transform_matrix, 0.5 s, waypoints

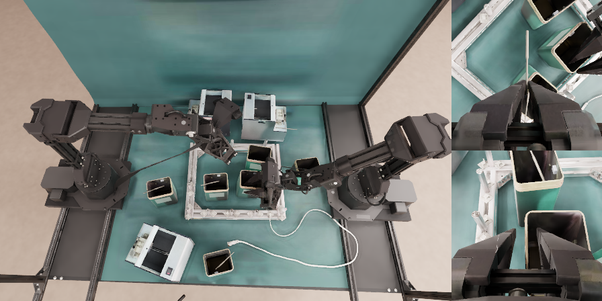R -24 -64 116, 3 84 -55, 100 -4 0, 22. L 53 27 241, 15 -33 -93, -67 -73 15, 2. Camera -315 4 979, 45 1 -89, 4 -100 1
right matrix: 0.021 0.999 0.030 -0.024 0.549 -0.037 0.835 -0.064 0.836 -0.001 -0.549 0.116; gripper: 0.022
left matrix: 0.731 -0.666 0.152 0.053 -0.599 -0.732 -0.325 0.027 0.328 0.147 -0.933 0.241; gripper: 0.002

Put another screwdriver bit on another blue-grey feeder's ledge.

right matrix: 0.017 0.999 0.038 -0.024 0.545 -0.041 0.837 -0.062 0.838 0.007 -0.545 0.125; gripper: 0.024
left matrix: 0.826 -0.471 0.310 0.117 -0.398 -0.877 -0.270 0.087 0.399 0.099 -0.911 0.243; gripper: 0.000
